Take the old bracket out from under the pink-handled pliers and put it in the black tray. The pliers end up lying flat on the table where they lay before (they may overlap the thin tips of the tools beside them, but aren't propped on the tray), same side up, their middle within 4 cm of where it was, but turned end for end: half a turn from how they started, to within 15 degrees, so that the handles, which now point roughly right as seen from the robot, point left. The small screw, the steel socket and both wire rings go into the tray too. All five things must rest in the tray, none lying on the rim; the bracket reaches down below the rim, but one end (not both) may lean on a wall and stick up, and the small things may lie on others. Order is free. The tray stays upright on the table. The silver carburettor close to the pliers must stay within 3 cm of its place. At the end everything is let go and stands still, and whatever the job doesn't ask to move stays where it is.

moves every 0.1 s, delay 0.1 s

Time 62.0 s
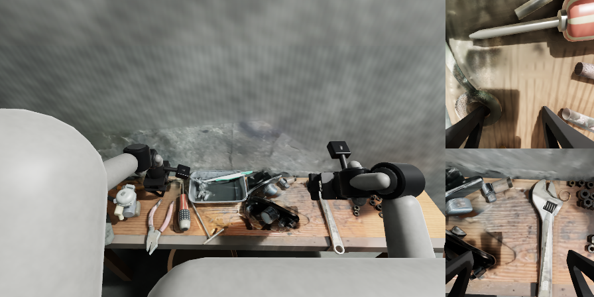C545 R574630337498585553600501503089e578607240 L448666359501600499499499400055e435569283

L500503500
L500503499
L500500500 B500500500
L500500500
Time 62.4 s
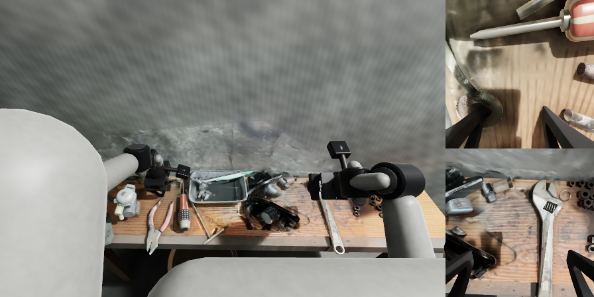C545 R574630337498585553600501503089e578607240 L448666360501600500499500400055e436569283

hold
hold
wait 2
L501500500500500500460
L501500500500500500460
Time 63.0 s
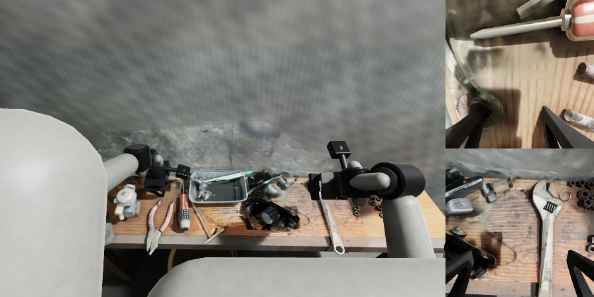C545 R574630337498585553600501503089e578607240 L448666360501600500499500400049e436569283

L500500499500500500460
L499499498500500500478
L498499498500500500485
L499500499499500500485
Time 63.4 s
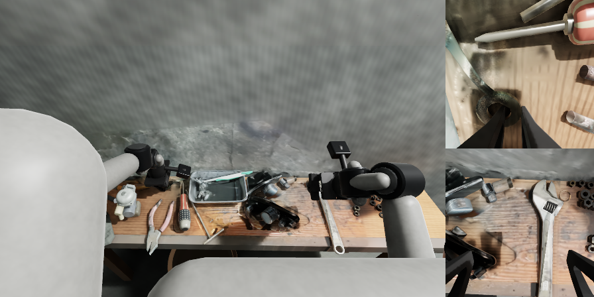C545 R574630337498585553600501503089e578607240 L449666360501600500499500400015e436569283

L499500499499500500485
L495497499
L490494499500501501490
L490486498
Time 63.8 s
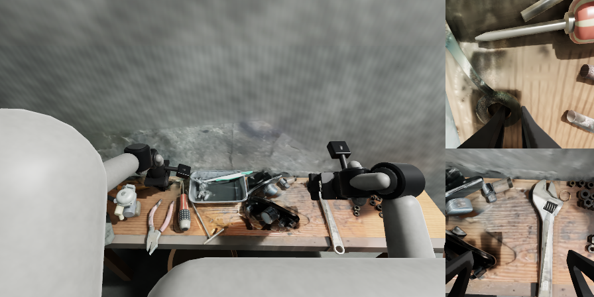C545 R574630337498585553600501503089e578607240 L448666360501600500499500400015e435569283

L490478498
L497465497
L500453499
L499463504
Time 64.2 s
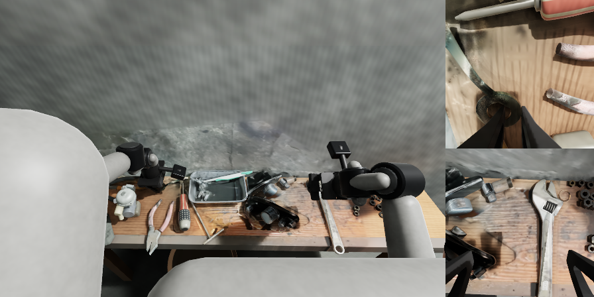C545 R574630337498585553600501503089e578607240 L446660356500600498497498400015e431565280

L496480506
L497493503
L500495502
L501496501
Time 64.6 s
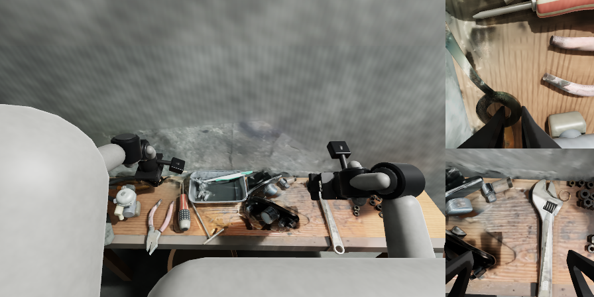C545 R574630337498585553600501503089e578607240 L445654357500600500497500400015e428561279

L501496501
L501496502
L500496502
L500496502
L500496502
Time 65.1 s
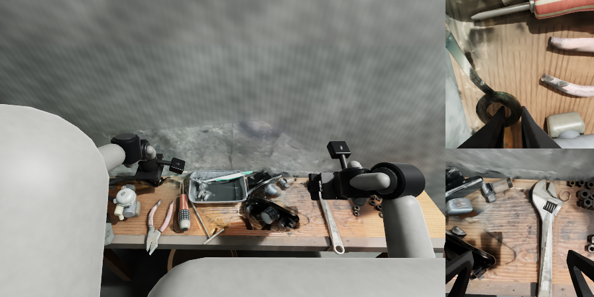C545 R574630337498585553600501503089e578607240 L446654357500600499497499400015e428560279

L500497502
L499497501
L500498501
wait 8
L515498499501508500490
L529498498502516500490
L526498499502513500490
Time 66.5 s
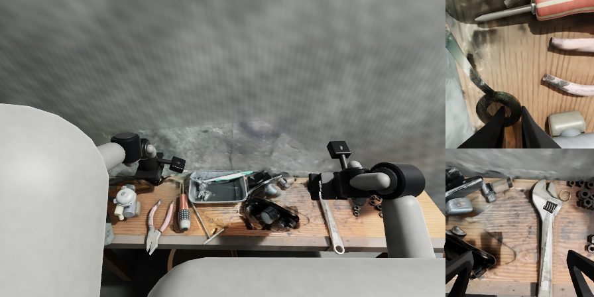C545 R574630337498585553600501503089e578607240 L448653357500600500493500400015e428560279

L528499499502513499490
L531499498503517500490
L524498500503513500490
L529499500503513499490
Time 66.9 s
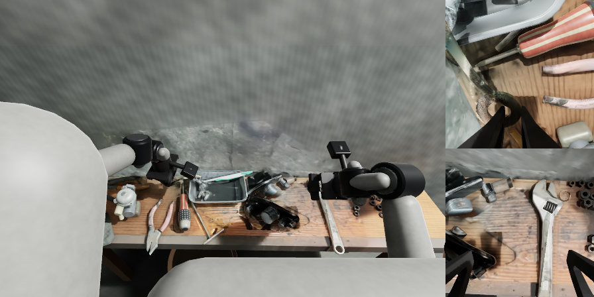C545 R574630337498585553600501503089e578607240 L458653356500600502474502403015e429560280

L533500500503517499490
L526498501503513499490
L531498502503513499490
L535499502503516499490
